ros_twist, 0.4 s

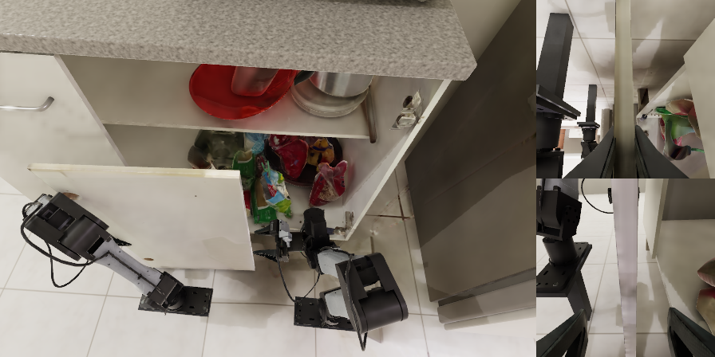R 163 -2 154, -5 98 -18, 100 5 -2, 59. L 143 407 107, 4 -71 -70, 100 6 -1, 12. Camera -129 -43 1022, 51 3 -86, 9 -100 2

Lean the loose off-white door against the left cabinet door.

right_twist: {linear: {x: -0.002, y: 0.119, z: 0.000}, angular: {x: 0.02, y: -0.01, z: 0.02}}
right_gripper: {position: 0.050}
left_twist: {linear: {x: 0.000, y: 0.000, z: 0.000}, angular: {x: 0.00, y: 0.00, z: 0.00}}
left_gripper: {position: 0.000}
